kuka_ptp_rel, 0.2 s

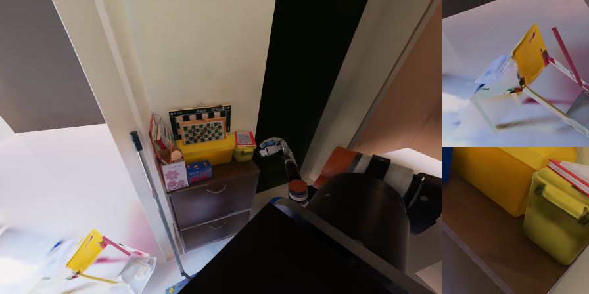R joints 87 -44 50 105 -59 -91 -21, 464 -660 185, 70 44 -57, -25 89 38, 88, tips -100 -49 145, -129 -154 145, -102 -172 142, -74 -188 139. L joints -80 -76 -122 71 -67 -100 8, 451 441 -158, 86 30 -40, 31 -95 -6, 144, tips -105 36 147, -157 205 127, -127 222 126, -95 235 127. Torso joints 515. Base. Head -42 34. Camera 111 -37 677, 62 -55 -56, -67 -75 0

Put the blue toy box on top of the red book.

R: PTP_REL {A1 1.61, A2 -0.52, A3 -1.88, A4 -1.32, A5 0.61, A6 0.43, A7 -0.12}
R: GRIP(91.7)
L: GRIP(144.5)
SET_base({forward 0.3, left -0.1, turn_left -0.10})
